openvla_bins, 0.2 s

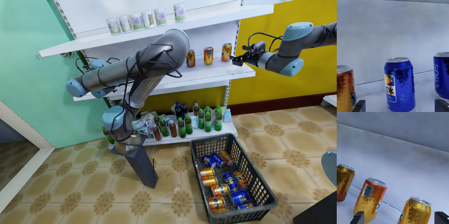R 405 -356 772, -39 -55 73, 79 -62 -4, 88. L -260 -282 910, 39 -57 73, 92 18 -35, 88. Camera 367, -18 -77 -61

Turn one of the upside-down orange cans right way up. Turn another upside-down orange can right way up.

107 127 147 115 138 160 255 115 128 135 123 117 113 255
